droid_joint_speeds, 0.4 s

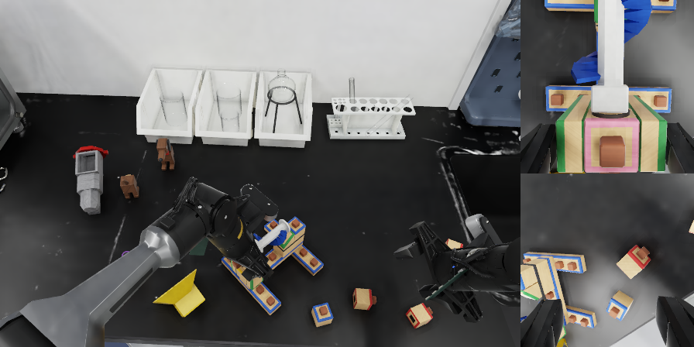R joints -1 78 -58 25 58 41, 295 -224 175, 36 34 -87, -67 -56 -49, 56. L joints -32 105 -84 -6 61 15, 336 69 132, 19 -20 -96, -70 -71 1, 63. Camera -1 24 766, 65 3 -76, 5 -100 0

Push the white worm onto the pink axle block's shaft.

[0.00, 0.00, 0.00, 0.00, 0.00, 0.00, 0.43, -0.01, 0.05, -0.07, 0.02, 0.02, -0.06, 0.77]
